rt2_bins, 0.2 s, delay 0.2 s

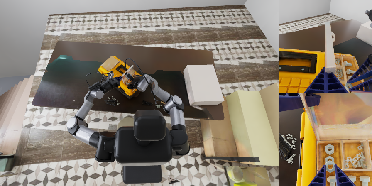R 525 94 241, 42 48 -77, 75 -66 0, 16. L 558 158 313, 69 -67 -25, -66 -74 14, 2. Camera -43 35 1336, 40 -2 -92, -3 -100 1

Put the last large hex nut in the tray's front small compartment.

0 128 128 121 128 128 128 255 128 128 128 128 128 128 255
